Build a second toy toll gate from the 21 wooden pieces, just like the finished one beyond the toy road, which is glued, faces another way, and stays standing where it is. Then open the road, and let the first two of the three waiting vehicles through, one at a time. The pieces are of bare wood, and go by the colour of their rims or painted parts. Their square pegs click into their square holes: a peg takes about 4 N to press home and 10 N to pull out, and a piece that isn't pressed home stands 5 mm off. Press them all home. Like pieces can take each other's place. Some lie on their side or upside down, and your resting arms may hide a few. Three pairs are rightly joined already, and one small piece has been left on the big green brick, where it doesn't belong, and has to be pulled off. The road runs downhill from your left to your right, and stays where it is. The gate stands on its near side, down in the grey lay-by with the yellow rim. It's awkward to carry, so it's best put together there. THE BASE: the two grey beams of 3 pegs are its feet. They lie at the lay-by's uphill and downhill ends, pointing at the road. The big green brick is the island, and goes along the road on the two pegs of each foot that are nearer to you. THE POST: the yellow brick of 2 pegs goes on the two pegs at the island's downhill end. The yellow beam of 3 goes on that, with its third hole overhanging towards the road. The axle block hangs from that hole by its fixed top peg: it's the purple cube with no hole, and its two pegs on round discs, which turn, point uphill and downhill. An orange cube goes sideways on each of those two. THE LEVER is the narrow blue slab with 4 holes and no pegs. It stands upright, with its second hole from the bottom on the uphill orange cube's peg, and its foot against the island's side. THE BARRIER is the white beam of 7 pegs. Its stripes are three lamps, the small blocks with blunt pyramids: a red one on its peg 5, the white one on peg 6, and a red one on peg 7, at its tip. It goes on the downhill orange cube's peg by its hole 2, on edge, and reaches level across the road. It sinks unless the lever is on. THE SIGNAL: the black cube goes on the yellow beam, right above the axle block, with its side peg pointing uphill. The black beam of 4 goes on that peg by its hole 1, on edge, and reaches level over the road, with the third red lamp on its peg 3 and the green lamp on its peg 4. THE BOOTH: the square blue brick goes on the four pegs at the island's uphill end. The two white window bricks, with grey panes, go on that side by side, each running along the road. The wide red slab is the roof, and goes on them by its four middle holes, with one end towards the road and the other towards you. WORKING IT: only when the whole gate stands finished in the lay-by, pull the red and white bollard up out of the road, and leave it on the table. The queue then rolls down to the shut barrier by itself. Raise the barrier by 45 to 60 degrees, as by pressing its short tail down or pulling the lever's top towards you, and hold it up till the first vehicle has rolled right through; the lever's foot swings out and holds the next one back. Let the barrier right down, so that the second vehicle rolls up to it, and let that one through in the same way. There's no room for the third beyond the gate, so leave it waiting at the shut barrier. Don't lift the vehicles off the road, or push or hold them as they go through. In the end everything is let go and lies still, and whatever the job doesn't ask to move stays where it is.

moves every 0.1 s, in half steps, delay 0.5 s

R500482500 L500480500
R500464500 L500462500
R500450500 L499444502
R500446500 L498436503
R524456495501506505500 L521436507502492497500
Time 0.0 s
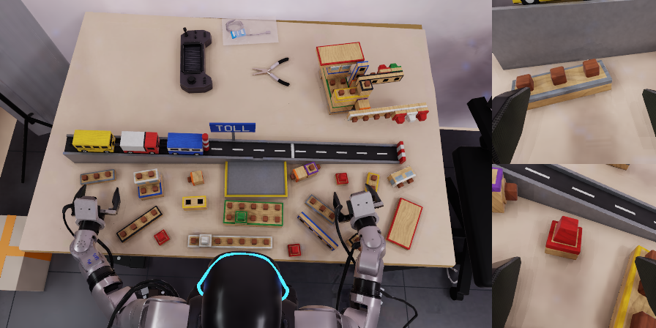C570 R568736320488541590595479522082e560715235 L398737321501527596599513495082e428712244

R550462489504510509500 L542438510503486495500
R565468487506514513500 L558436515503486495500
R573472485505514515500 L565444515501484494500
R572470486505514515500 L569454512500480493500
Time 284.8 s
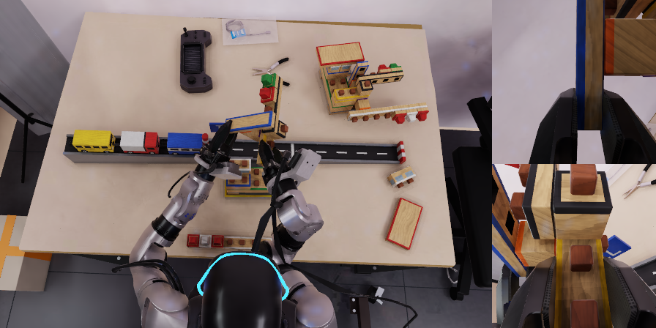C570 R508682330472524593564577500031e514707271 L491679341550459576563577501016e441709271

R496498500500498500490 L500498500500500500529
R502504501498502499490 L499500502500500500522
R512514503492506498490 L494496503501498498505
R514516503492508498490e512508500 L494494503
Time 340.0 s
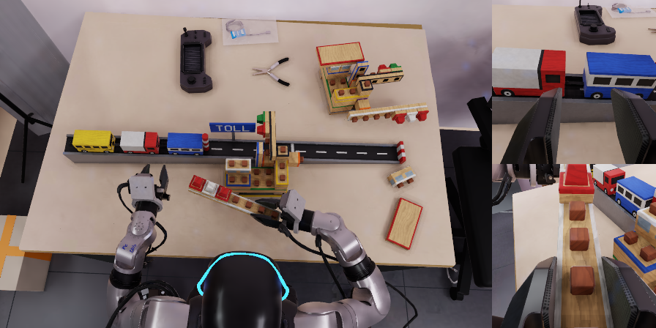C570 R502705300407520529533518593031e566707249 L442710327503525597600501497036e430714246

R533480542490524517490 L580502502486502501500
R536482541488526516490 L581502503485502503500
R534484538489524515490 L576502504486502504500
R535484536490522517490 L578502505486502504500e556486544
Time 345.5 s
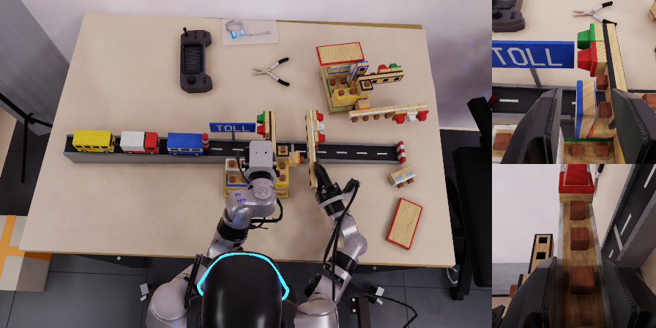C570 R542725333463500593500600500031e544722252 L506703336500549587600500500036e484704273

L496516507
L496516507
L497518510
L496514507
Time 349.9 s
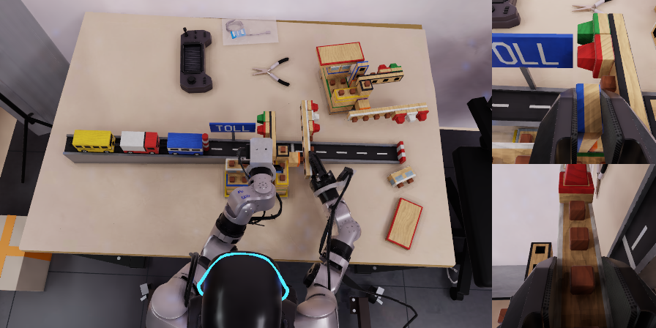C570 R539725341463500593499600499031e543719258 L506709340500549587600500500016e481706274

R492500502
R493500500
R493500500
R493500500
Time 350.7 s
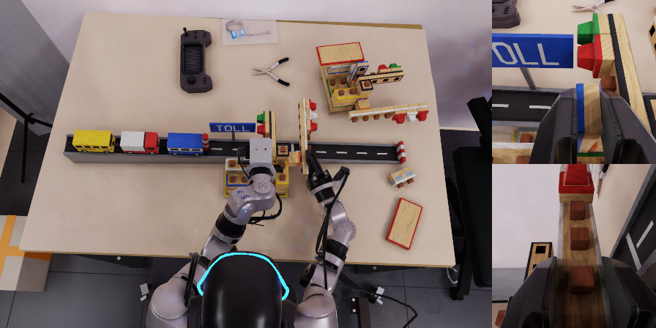C570 R537725341464500593499600500031e541720258 L506709340500549587600500500016e481706274

R494500499
R496500500
R496500500
R496500500
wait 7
R494500499
R488500497500496500490
R486500497500494500490
R481498496501492503490
R477500496501490503490
R475500495501490503490
R475500495501490503490
R478498494501492503490
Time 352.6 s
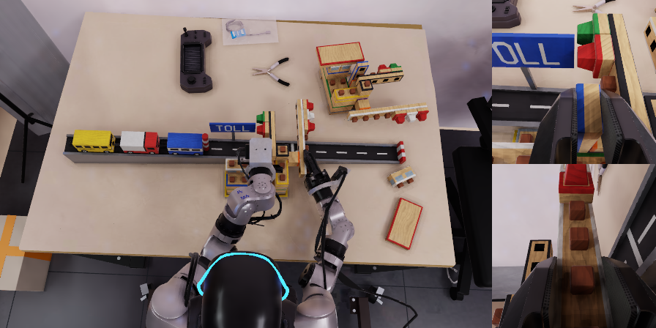C570 R536725341464500593499600499031e541720258 L506709340500549587600500500016e481706274

R478498494499492502490
R478498494499492502490
R478498494501492503490
R478498494501492503490
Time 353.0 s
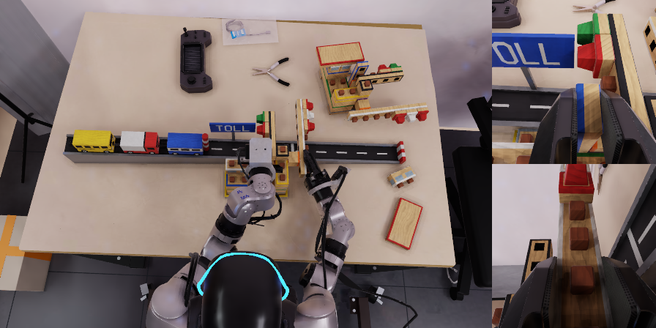C570 R535725342463500593499600500031e541720258 L506709340500549587600500500016e481706274

R480498495501492503490
R480500495501492503490
R484500496501494503490
R490500497499496502490
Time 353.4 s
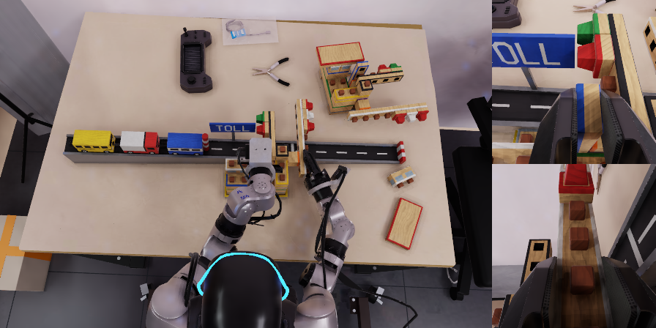C570 R535725342463501593499600499031e541720258 L506709340500549587600500500016e481706274

R497500498499498502490
R502500501500500500490
R506502501498502499490
R504502500498502499521
R503502502498502499521
R504502500498502499517
R520506502498506499500
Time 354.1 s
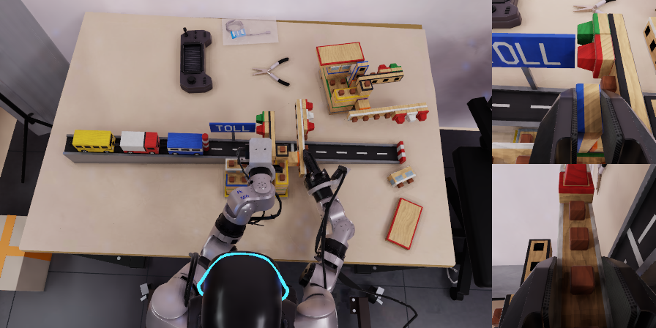C570 R535725342463501593499600499031e541720258 L506709340500549587600500500016e481706274

R521508500498508499500
R521508500497508498500
R516506500498506499500
R510504499
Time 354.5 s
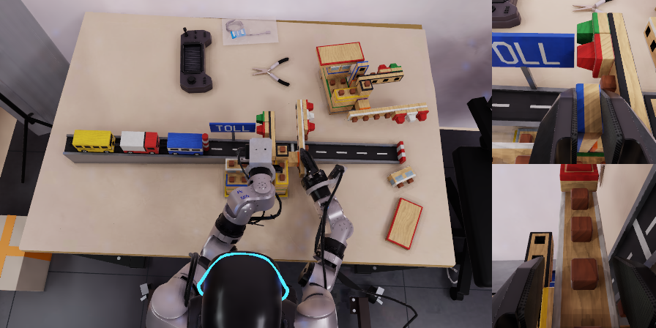C570 R533724342460500592498600500051e540720259 L506709340500549587600500500016e481706274

R507504500
R505502499
hold
hold
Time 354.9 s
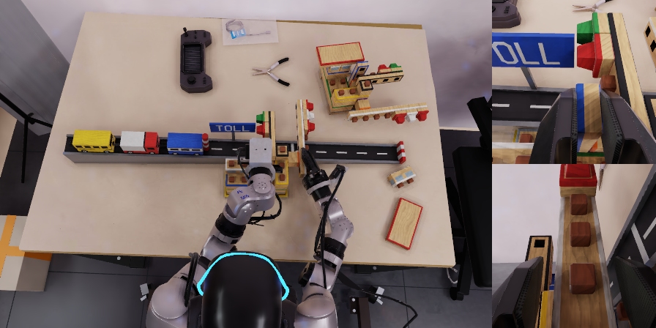C570 R534725342462501593499600499051e540720259 L506709340500549587600500500016e481706274

hold
hold
L500500500500500500521
L500500500500498500521
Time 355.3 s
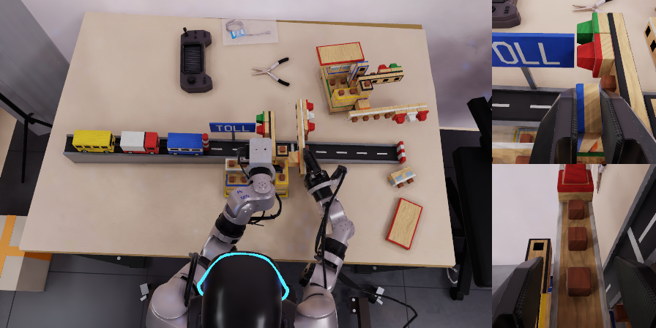C570 R535725342463501593499600499051e541720258 L506709340500549587600500500016e481706274

L502496501501498498516
L505486503
L508486502
L506488501
L504492500
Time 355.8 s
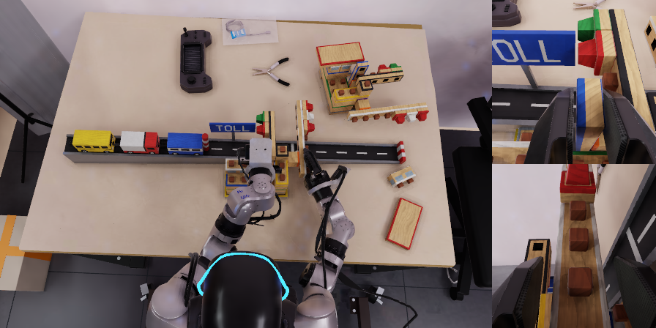C570 R535725342463501593499600499051e541720258 L505711340499551586600502500034e481706274

L502496501
L502496501
L502496501
hold
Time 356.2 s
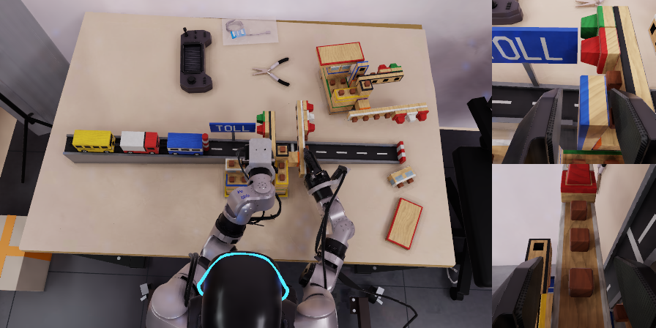C570 R535725342463501593499600499051e541720258 L506710340499550587600501501035e481706274

hold
hold
hold
R517490482493506492500 L483474497502500501500
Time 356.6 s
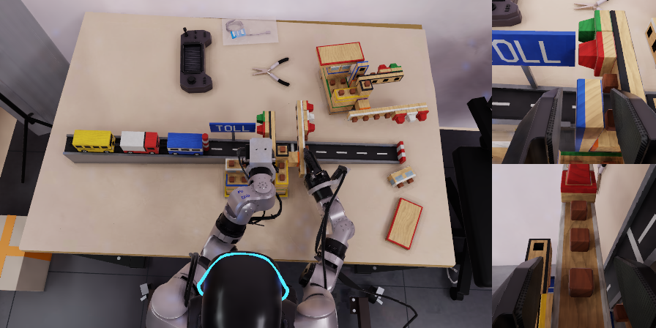C570 R535725342463501593499600499051e541720258 L506709340500549587600500500035e481706274

R534476464488510484500 L470448492504500500500
R529472470494508487500 L474454492
R527476481495508485500 L455478490504502500500
R530490485489510482500 L438492487506502501500
R535494483489512480500 L431494484507502500500
R532498488489514480505 L432500482507504500500
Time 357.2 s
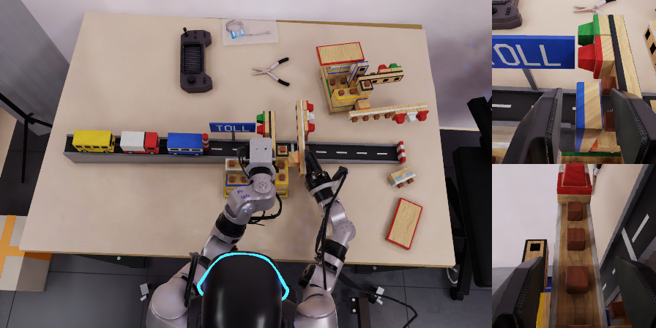C570 R538725339466507594503600494051e540721257 L505705340500548588600501500035e481706274

R534504492487516479505 L428508482507504500500
R535506495487516479500 L427512483509504501500
R535510495485516478500 L429512483510504499500e425532487
R537510496484516475500 L428512482510504499500e413528482
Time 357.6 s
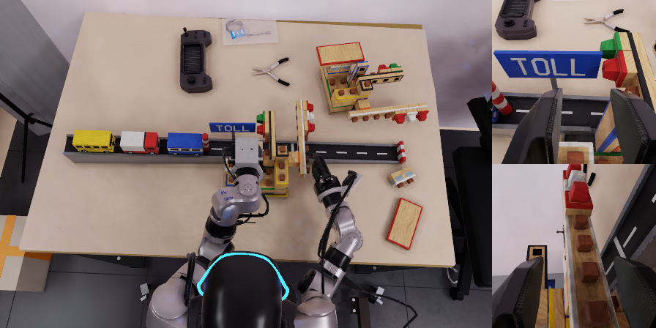C570 R543722335472515595513598489051e540722254 L495702338500545590600500500035e477708275

R535510495484516475500 L435510481507506495500
R535510495484514475500 L435508481507506495500
R534508497484514475500 L429510483509504496500
R534508497486514476500e499496509 L427512483508502498500e403508449
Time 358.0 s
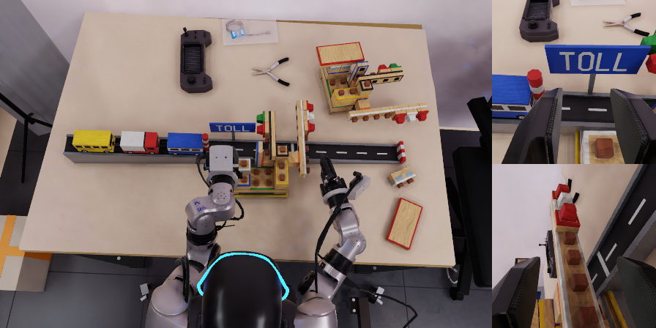C570 R549722334483524595523595480055e541722253 L481704335499540592600502500035e468713272

R534506497486516476500 L428508484509502496500e405500441
R535508495486516476500 L428506484510502494500
R535508495484516475500 L428506484510502494500
R537506496484516475500 L420502486514498496500
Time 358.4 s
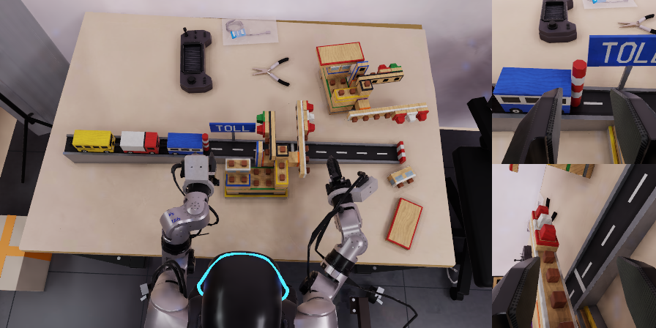C570 R555723333496535594534589469055e541722253 L468706332501536593600502498035e453717267

R537506496484514475500 L413500487515498497500
R535506495486514476500 L412500489514498499500
R540506495484518472500 L437494494509496501500
R545506494481520468500 L463490500506494501500
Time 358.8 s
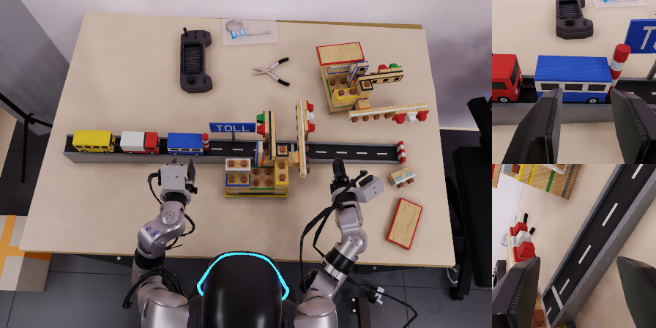C570 R561725332509542590542580458055e541721255 L456710329504533594600501495035e438717256

R552506493479522465500 L479494500503494502500
R553510491479522465500 L482498499
R555510492477524464500 L483500497
R555510492477524464500 L486502497
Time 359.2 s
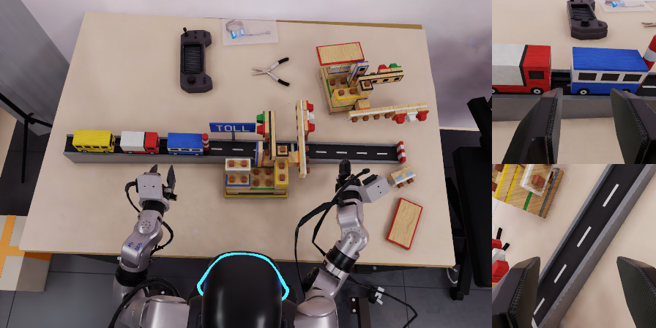C570 R567726331523548585549570448055e543720255 L444711327506527596600499494035e431715246

R556508491478524462500 L485500498
R555508488478524462500 L489500498
R554506490478524462500 L494502499
R554504490478524462500
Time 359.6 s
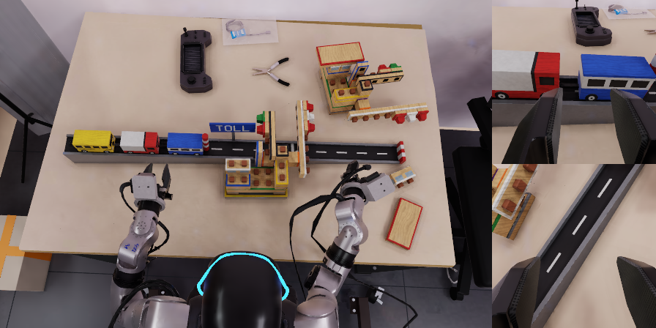C570 R576727330542551575554553434055e544719257 L444710327505525597600500495035e431715245

R552504490479522465500
R547502490483520469500
R539500492485516473500
R526498494490510481500
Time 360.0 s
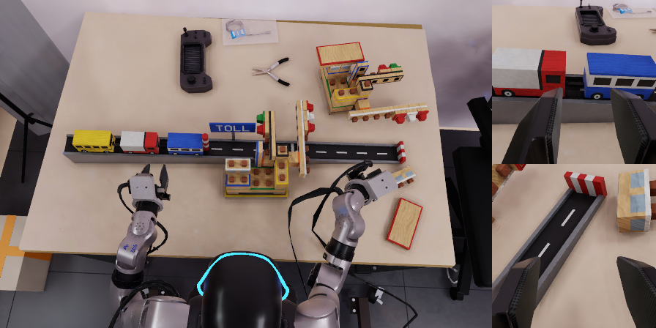C570 R584728328562549562553532421055e545718259 L442710327503526597600500497035e430715245

R521496496493508484500
R521494496493508484500
R523494497494510483500
R524494495492508482500
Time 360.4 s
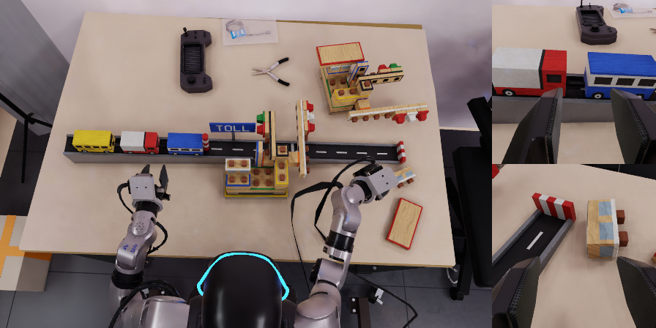C570 R592730327575544549547515413055e546716262 L442710327503526597600500497035e430715244

R524494495491508483500
R520494498493508484500
R514492499497506489500
R509492501498502492500
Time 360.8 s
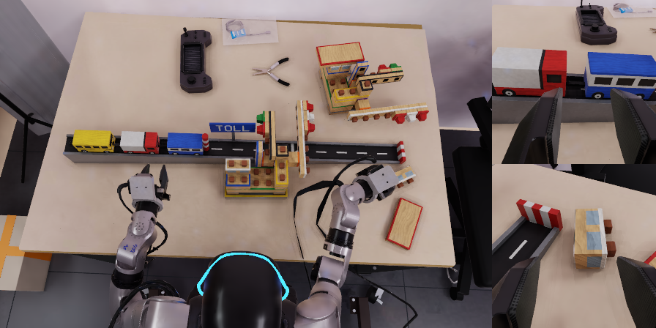C570 R594730327580540544545508411055e547715263 L442710327503526597600500497035e430715244

R506490501499500495500
R506490501
R504490500
R504490500
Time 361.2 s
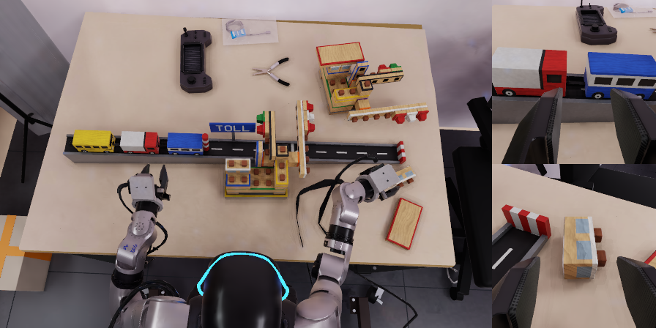C570 R597731326584537539542502409055e547714264 L442710327503526597600500497035e430715244

R503492502
R502494501
hold
hold
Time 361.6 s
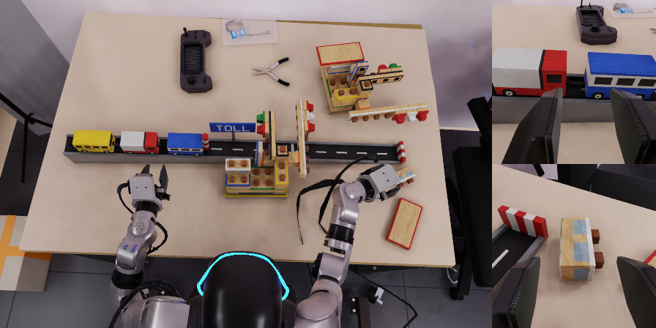C570 R597731326584537539541501409055e547713265 L442710327503526597600500497035e430715244

hold
R511512504
R518522508
R522530510
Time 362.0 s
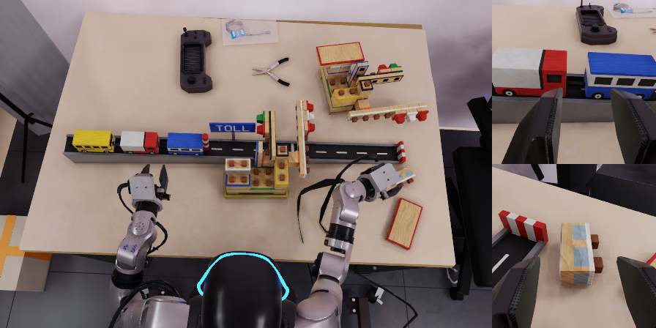C570 R598730326585536539541501409055e547713265 L442710327503526597600500497035e430715244

R518524505
R514520503500502500500
R511518504
R511516504
R511514504
